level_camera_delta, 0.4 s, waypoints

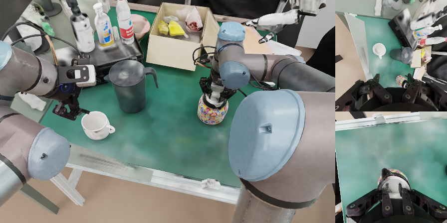R 190 753 594, 0 100 0, -95 0 33, 34. L -201 540 435, 34 84 42, 34 -52 78, 87. Camera 858, 1 82 58, 100 -1 0

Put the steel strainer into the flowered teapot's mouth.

R500506498500501500488 L500500500500500500501
